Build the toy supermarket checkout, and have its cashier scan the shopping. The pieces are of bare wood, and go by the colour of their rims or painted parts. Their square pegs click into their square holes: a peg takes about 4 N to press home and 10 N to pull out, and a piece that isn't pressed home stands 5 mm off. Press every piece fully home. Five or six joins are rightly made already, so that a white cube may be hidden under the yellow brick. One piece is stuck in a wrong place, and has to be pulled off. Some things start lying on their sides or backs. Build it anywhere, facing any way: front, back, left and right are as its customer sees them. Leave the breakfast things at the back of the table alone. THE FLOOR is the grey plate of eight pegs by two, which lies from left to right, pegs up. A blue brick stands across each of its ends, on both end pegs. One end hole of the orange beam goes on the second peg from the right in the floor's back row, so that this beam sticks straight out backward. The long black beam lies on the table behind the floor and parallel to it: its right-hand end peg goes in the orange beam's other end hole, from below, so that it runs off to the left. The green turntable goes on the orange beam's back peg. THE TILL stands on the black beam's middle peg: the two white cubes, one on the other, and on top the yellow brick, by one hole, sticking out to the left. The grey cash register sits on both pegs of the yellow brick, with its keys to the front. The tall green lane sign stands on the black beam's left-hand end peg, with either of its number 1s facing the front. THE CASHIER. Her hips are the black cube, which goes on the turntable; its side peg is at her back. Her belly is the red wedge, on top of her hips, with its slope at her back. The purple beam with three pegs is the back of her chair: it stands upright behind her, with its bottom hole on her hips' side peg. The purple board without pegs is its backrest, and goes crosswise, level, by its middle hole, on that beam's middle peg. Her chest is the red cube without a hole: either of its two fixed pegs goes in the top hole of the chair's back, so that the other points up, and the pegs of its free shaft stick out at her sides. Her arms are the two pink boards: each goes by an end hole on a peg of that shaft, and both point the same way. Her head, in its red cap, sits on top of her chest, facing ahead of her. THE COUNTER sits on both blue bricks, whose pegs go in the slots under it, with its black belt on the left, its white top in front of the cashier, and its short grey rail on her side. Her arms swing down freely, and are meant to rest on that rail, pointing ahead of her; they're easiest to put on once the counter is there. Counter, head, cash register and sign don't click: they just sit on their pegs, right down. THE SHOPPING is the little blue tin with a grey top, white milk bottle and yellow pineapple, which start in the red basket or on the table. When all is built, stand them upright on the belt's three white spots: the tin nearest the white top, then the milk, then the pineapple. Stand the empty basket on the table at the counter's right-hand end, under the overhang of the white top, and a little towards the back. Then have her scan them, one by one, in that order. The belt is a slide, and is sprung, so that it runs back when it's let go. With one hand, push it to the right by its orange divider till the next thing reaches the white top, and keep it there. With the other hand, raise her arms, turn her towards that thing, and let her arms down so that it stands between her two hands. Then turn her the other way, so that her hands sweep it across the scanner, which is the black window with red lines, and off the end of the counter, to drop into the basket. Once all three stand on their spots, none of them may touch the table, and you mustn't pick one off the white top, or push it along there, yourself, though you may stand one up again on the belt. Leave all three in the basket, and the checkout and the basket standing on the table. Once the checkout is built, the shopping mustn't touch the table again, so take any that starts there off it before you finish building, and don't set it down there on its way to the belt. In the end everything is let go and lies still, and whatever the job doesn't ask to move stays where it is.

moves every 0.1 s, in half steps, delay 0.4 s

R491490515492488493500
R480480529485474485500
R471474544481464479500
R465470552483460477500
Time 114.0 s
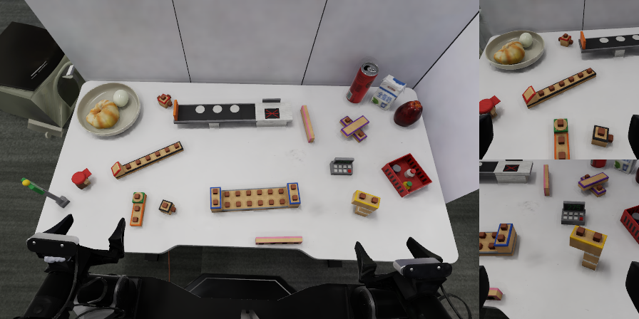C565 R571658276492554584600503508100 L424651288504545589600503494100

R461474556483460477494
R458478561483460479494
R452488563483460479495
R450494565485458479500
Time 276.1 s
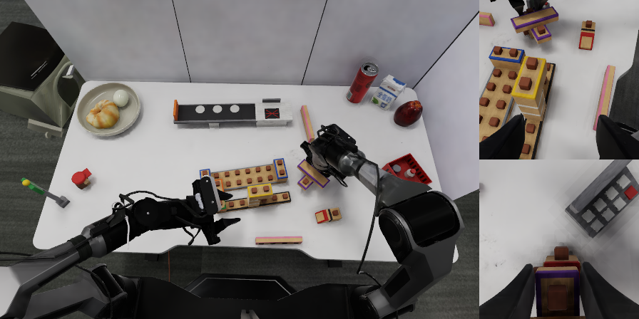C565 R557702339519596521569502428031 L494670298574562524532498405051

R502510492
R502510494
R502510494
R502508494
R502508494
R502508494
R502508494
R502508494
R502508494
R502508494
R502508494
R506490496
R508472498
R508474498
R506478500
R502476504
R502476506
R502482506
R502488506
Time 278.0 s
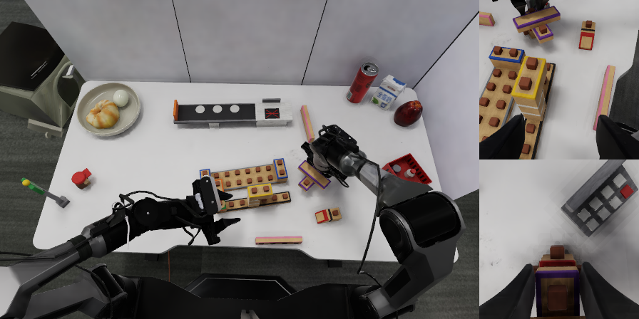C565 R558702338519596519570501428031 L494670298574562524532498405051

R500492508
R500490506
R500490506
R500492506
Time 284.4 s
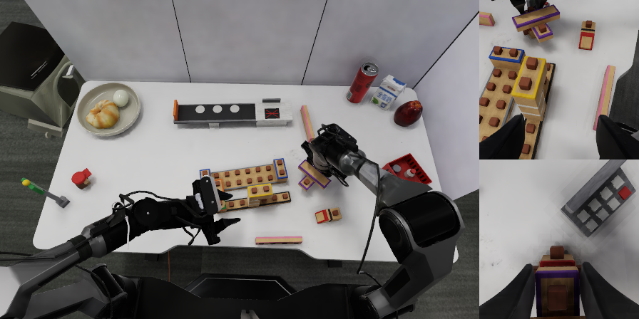C565 R558701338520596519569500428031 L494670298574562524532498405051

R500492502
R500492502
R498492502
R498494502
R500494500
R500496500
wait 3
R502502500
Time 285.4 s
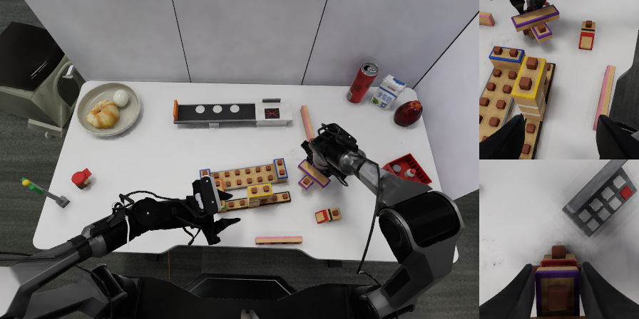C565 R557701338520596519569500428031 L494670298574562524532498405051

R506504500
R504508500
R502510500
R504512498500502500490
R504514498
R504518496
R504520496
R504520496
R506518496
R506516496
R506516496
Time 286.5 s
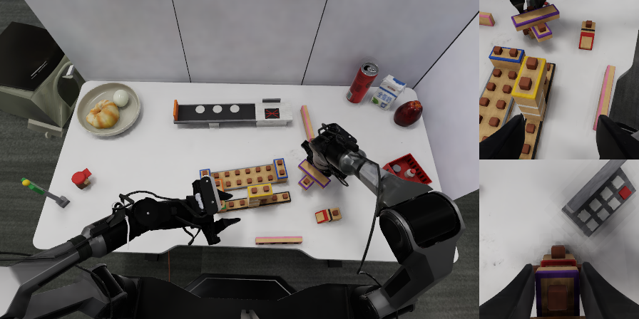C565 R557701338520596519569500428031 L494670298574562524532498405051

R504516498
R504512498
R504510498
R504508496
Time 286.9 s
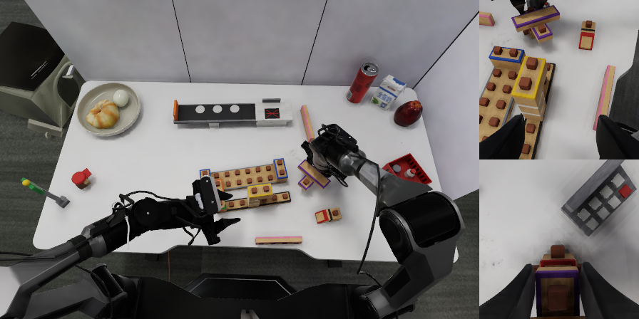C565 R557701338519596519569500427031 L494670298574562524532498405051

hold
hold
hold
R502504498498500500490
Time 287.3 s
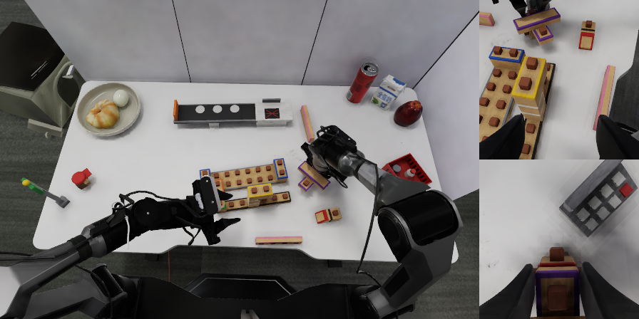C565 R558703338520596519569500427031 L494670298574562524532498405051

R502510496
R500514494496500498490
R500518492
R499522490
R499526488494500498490
R499524488
R499520488
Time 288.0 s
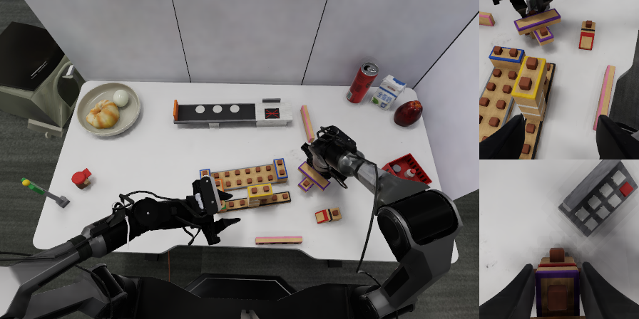C565 R558703338520596518569500427031 L494670298574562524532498405051

R499518488
R499518488
R500512492496500498490
R498506496500500500490
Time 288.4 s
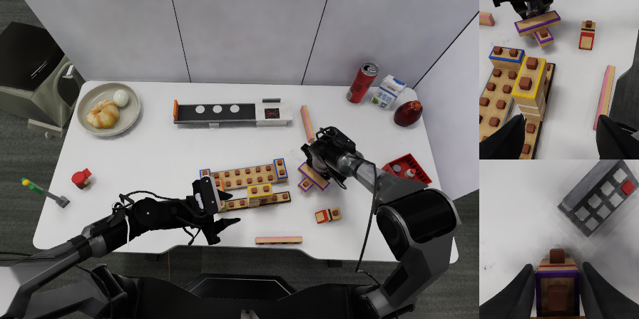C565 R558704338520596518568500427031 L494670298574562524532498405051

R498502500
R496498504502500502490
R496498504
R496498504
R496498502
R496498504
R496498504
R496498504
R496498504
R496498502
R498498502
R498498502
R498498502
R498498502
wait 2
R498478502
R498456500
R508456494494484498490
R517458487490470495490
R525466480486458493490
R526472474484454493490
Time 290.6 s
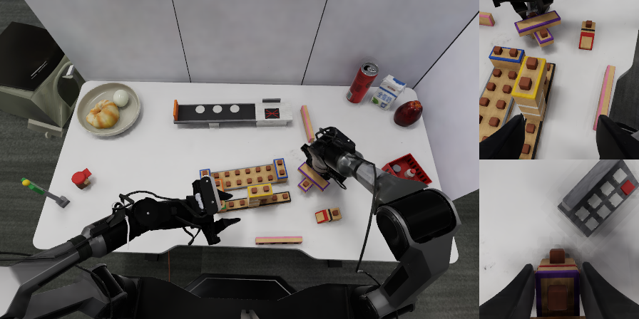C565 R558704338520596519568500427031 L494670298574562524532498405051

R524478468482452495490
R524480466480452495490
R522480467482452495490
R520478467482452497490
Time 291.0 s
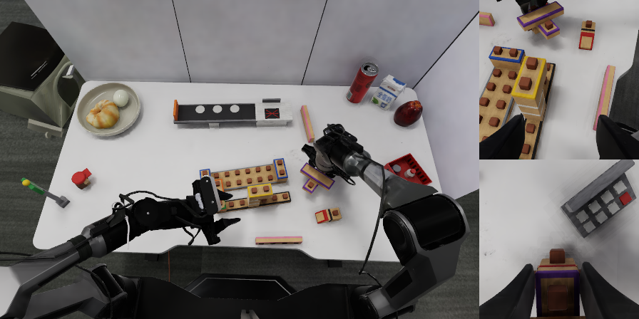C565 R559701337517597517579497439031 L494670298574562524532498405051

R518478467484452499490
R518478465484452499490
R516480465484452501490
R514480465484452501490
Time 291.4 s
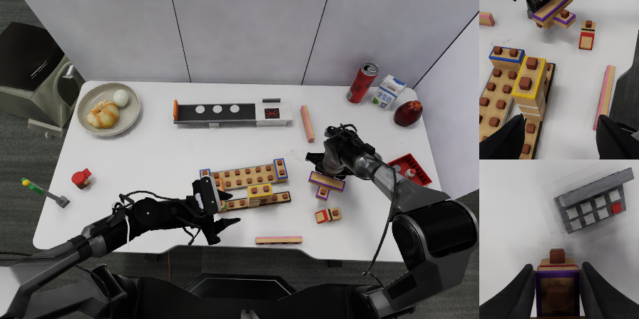C565 R561700333514598513592492461031 L494670298574562524532498405051

R512480465486452503490
R512480465486450503490
R510480465488450505490
R508480465488450505490
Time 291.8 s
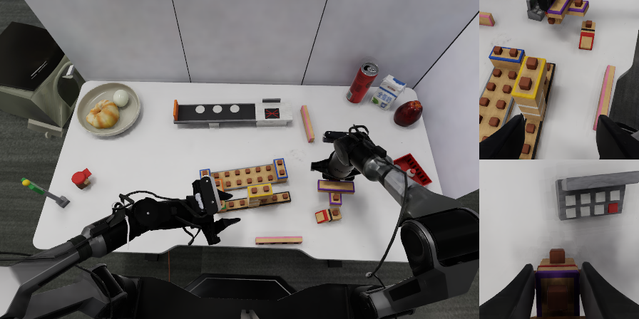C565 R564698328510599508599490491031 L494670298574562524532498405051

R506480466490450507490
R506480466490450507490
R506480464491450509490
R504478464493450508490
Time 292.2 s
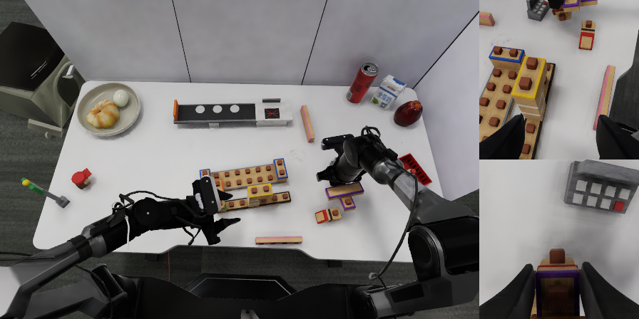C565 R566697324506600505598493519031 L494671298574562524532498405051

R502478464493448508490
R500478466494448508490
R500480466495448510490
R498480466497450512490
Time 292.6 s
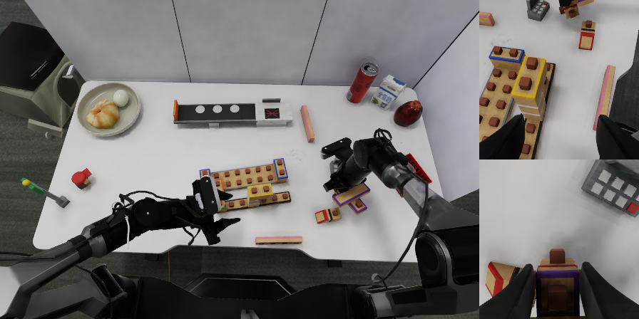C565 R567696321501600502591498542031 L494671298574562524532498405052

R498480466497450512490
R496478466499450512490
R496478466501448512490
R494478466501448512490
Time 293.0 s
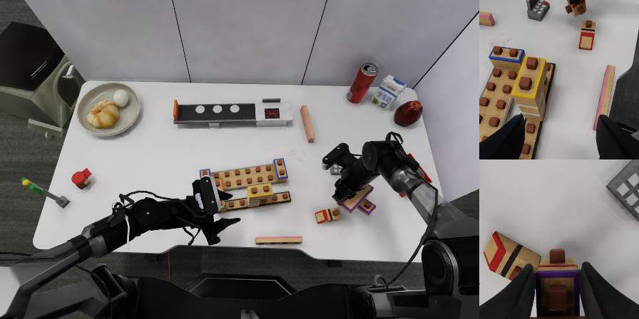C565 R568694316495600500573504569031 L494671298574562524532498405052

R492480468501448514490
R492478468503450514490
R492478468505450514490
R490478469505450514490
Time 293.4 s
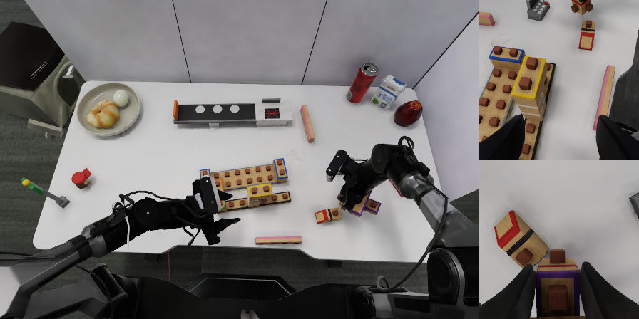C565 R568692313490599499554506584031 L494671298574562524532498405052

R492482474503466510490
R492482474503468510490
R490482475503466512490
R491482477503468512490
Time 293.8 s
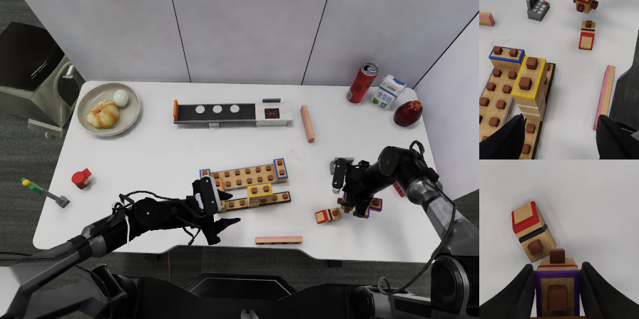C565 R567691310483598498525506597031 L494671298574562524532498405052

R490480475505466512490
R490480475507462512490
R491480477505468510490
R491484481502478508490
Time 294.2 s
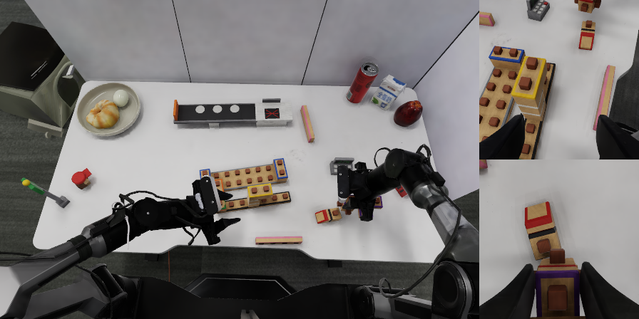C565 R567690308478598498507503600031 L494671298574562524532498405052

R493486484498490506490
R493488484498496504490
R495488486
R495488486
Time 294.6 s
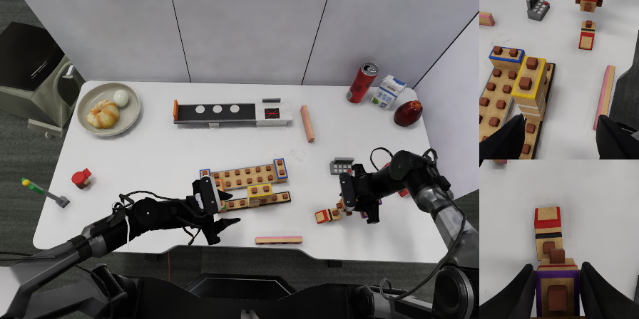C565 R566688306474597498489499599031 L494671298574562524532498405052

R495490490
R498494494
R498496498
hold
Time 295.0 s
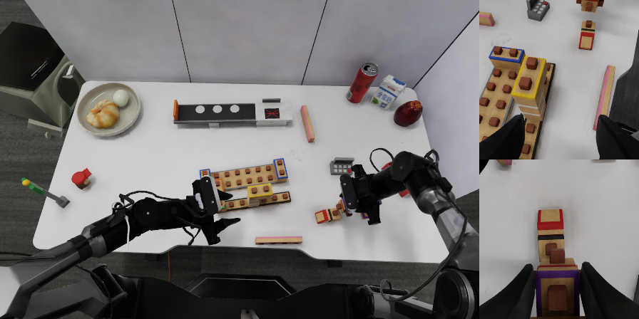C565 R566688305473596498487498599031 L494671298574562524532498405052

hold
hold
R470502502500498502490
R440506502500496504490
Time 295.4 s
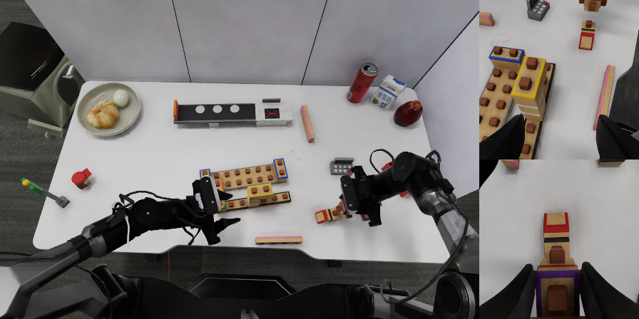C565 R566687304472596497487499599031 L494671298574562524532498405052

R432508502502496504490
R428522500
R432532496500500502490
R438536494
R460528496
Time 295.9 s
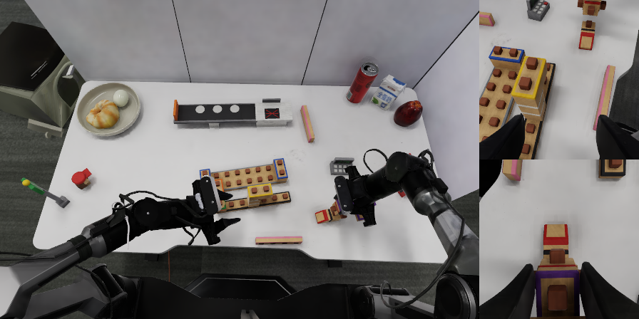C565 R560687304471596496484499599031 L494671298574562524532498405052

R476532497
R486538497498504498490
R488540495
R490536497498506498490
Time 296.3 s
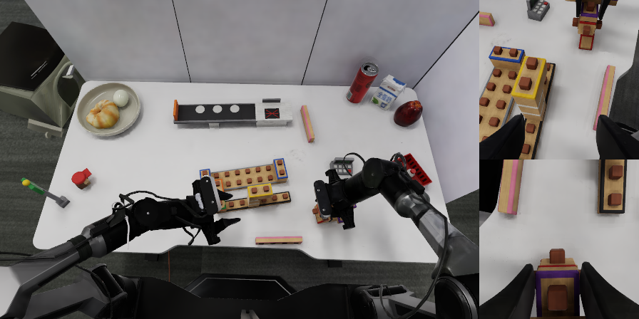C565 R551690303470595497482498598031 L494671298574562524532498405052

R492530498
R492528498
R492526496498502496490
R494522496
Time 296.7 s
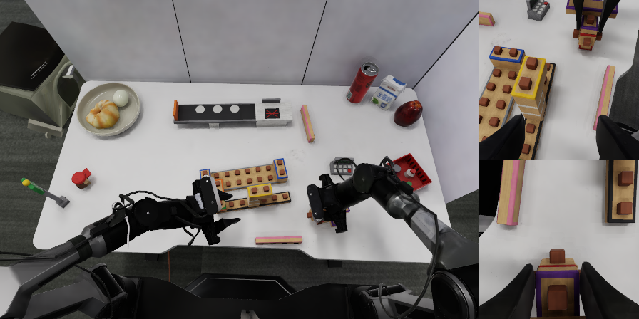C565 R547695302470595496484499599031 L494671298574562524532498405052

R496522498
R500524498
R500520498
R500516498
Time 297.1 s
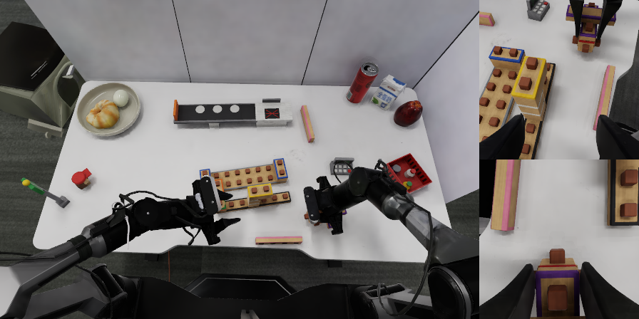C565 R546697301470595496485499599031 L494671298574562524532498405052

R498512500
R498510500
R498510500
R498510500
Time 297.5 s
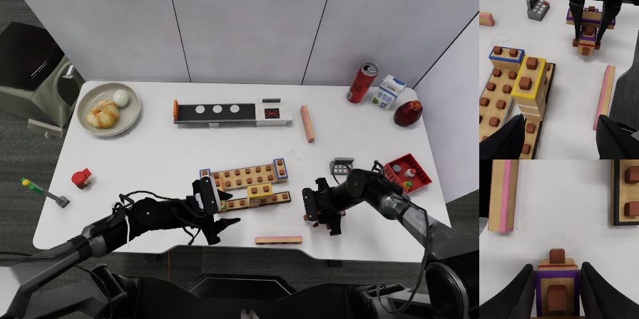C565 R546699301471596496486500599031 L494671298574562524532498405052

R500508500
R500504498
hold
hold
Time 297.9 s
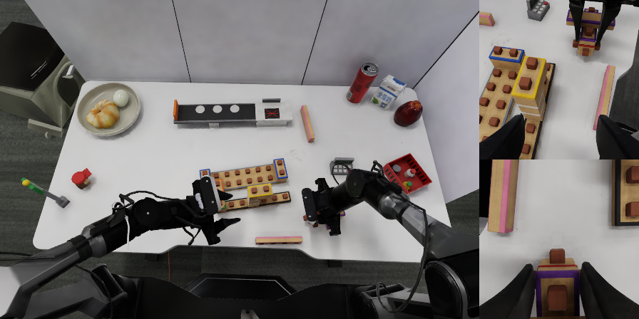C565 R546700301471596496486500599031 L494671298574562524532498405052

hold
hold
R502500500
R502502500
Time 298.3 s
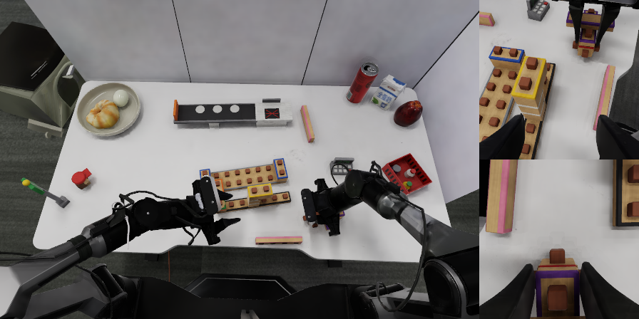C565 R546701301472596496486500599031 L494671298574562524532498405052

R502504500
R502508500
R502510500
R502512500
R502508502
R502506500
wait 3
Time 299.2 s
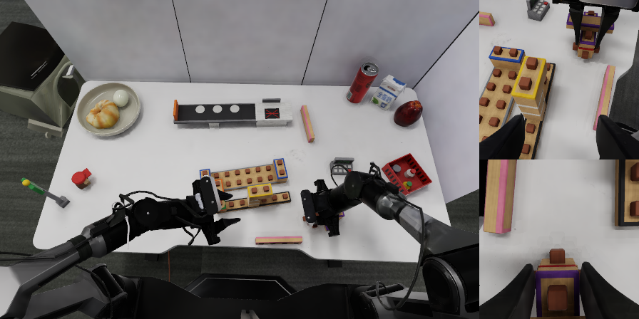C565 R546702301472596496486500599031 L494671298574562524532498405052

R502506498498502500490
R502512496496502500490
R502516494
R502518492494500500490
R502516492
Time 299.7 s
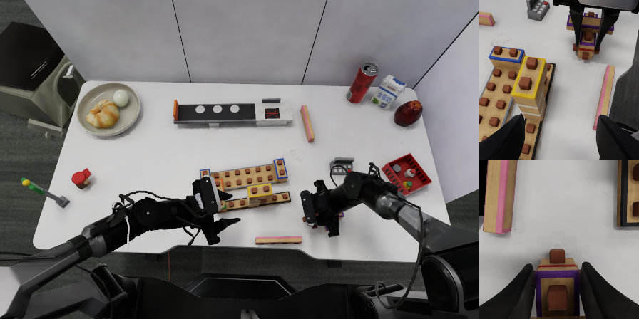C565 R546703301472596496485500599031 L494671298574562524532498405052

R502512492
R502510492
R502510492
R502510492
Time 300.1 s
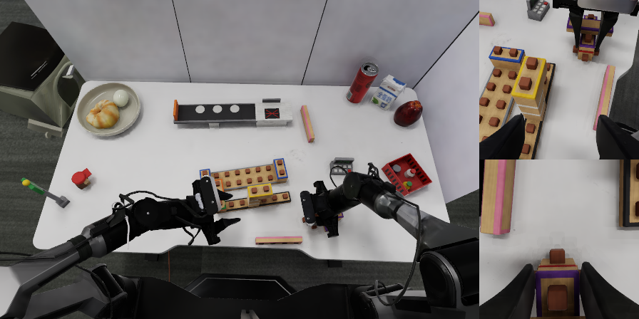C565 R546704301471596495486501599031 L494671298574562524532498405052

R502510492
R502510492
R502510492
R502510492
R502506496498500500490
R500502502500500500490
R500498504502500502490
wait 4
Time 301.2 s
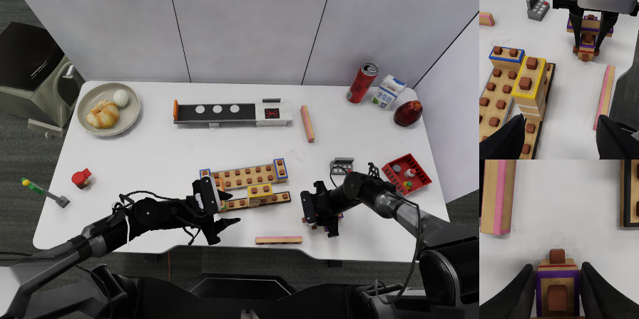C565 R546704301471596495486501599031 L494671298574562524532498405052

R498500502500500500516
R498500502500500500516
R500500502500500500512
hold
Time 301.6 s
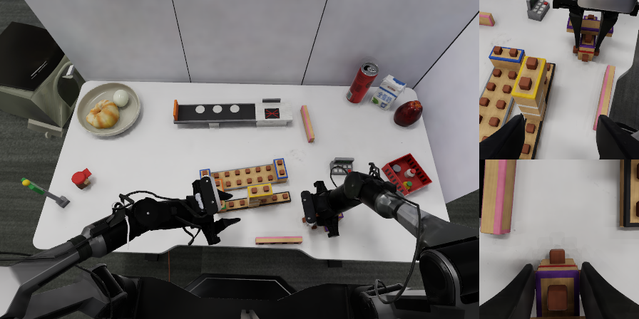C565 R546704301470595495486501599031 L494671298574562524532498405052

hold
hold
hold
R504486500
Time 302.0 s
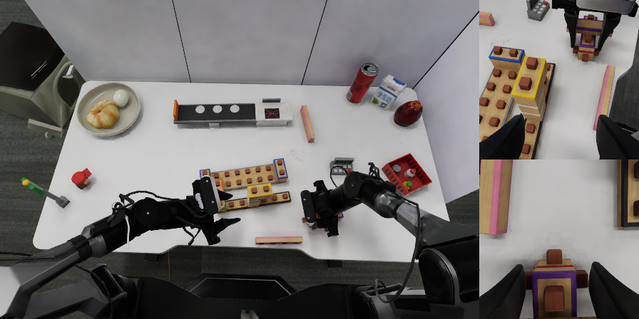C565 R546705301470595496486500599045 L494671298574562524532498405052

R508474502
R516450501
R522430505
R518442535500514496500
R512462561496530492500
R507478582493542490500
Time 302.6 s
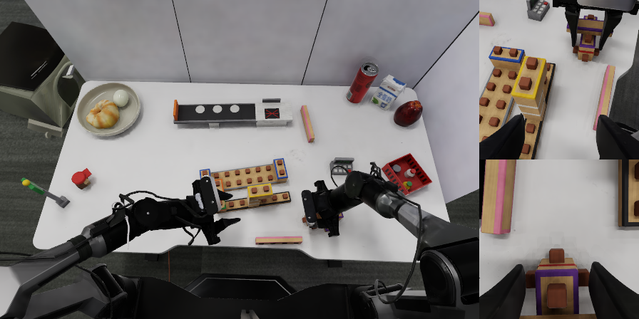C565 R546703301470595495486501599045 L494671298574562524532498405052

R507488586491546491500
R507492586491546491500
R507494584493546490500
R507496584493546490500
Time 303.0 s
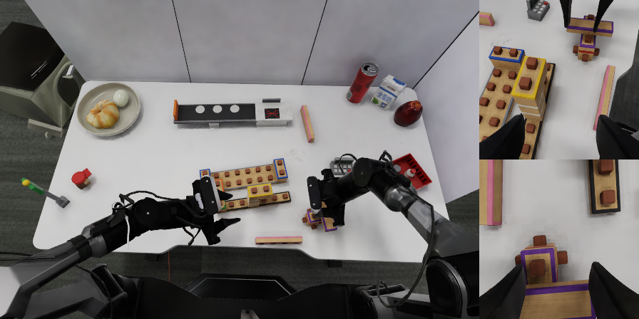C565 R548695307471596497495502600045 L494671298574562524532498405052

R509496584495546490500
R509498582496546492495
R509498580498546492495
R509500578498546492500
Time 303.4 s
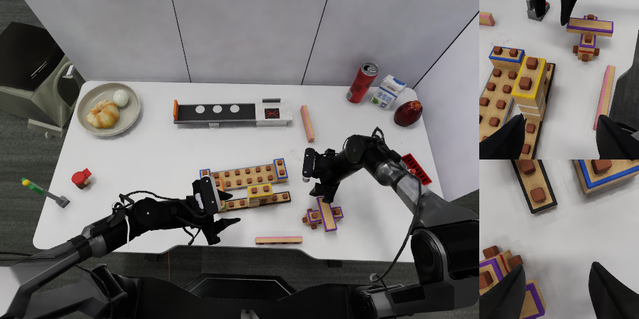C565 R548694322475597500522506597045 L494671298574562524532498405052

R509500578498546492500
R511502577498546492500
R511502575500546494500
R510504572500546494500
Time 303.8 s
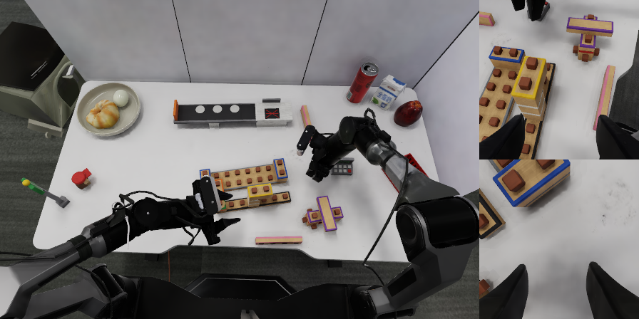C565 R549695335479598503547507588041 L494671298574562524532498405052

R510504572500548494500
R512506569502548494495
R512506569502548494495
R512506565504546496500
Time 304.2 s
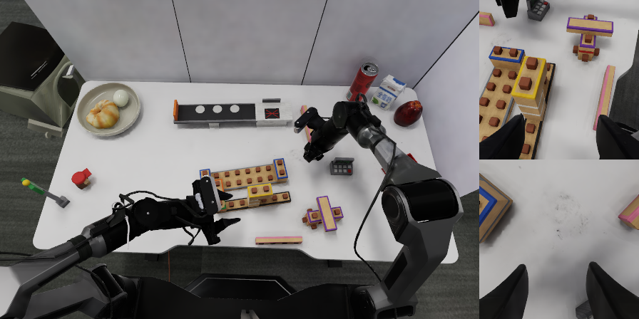C565 R550696348484598506568507573041 L494671298574562524532498405052

R514506563504546496500
R511502543504532496500
R510502537504528496500
R510502537504526496500
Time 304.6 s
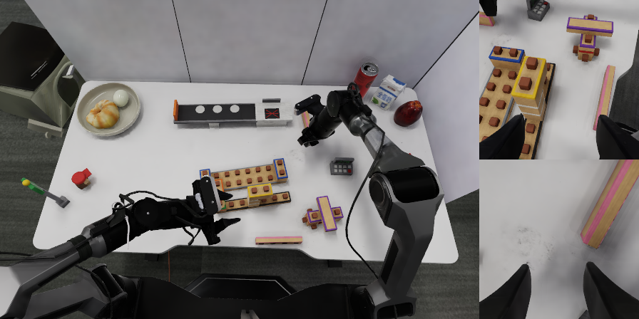C565 R551699359488599510586505552036 L494671298574562524532498405052

R508500538504526498500
R508498528504520498500
R507496524504518498500
R507496522504516498500
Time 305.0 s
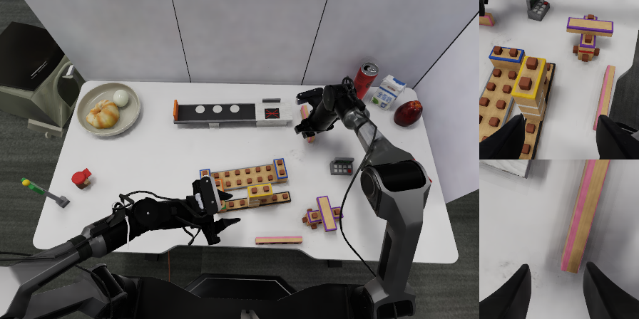C565 R552701367492599512594503534036 L494671298574562524532498405052

R507496524504516498500
R509496521504514498500
R509496521504514496500
R509496521504516496500
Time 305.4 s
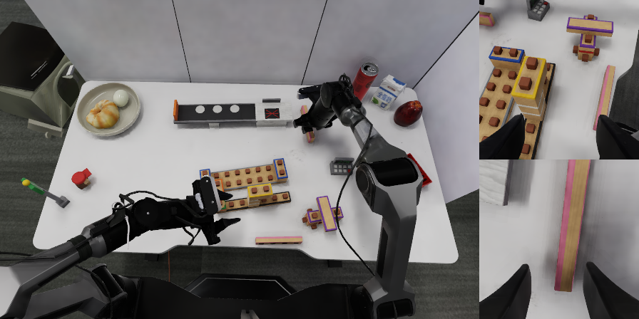C565 R552703371494599514597503523036 L494671298574562524532498405052

R509494517504512498500
R507492512504506498500
R504490508
R504490506
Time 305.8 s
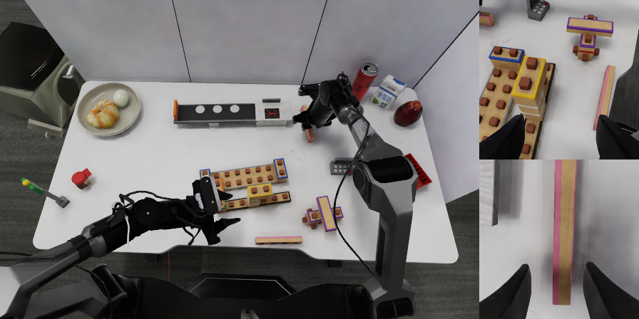C565 R553704373495599515599502515036 L494671298574562524532498405052

R504490506
R504490506
R504490506
R502492504
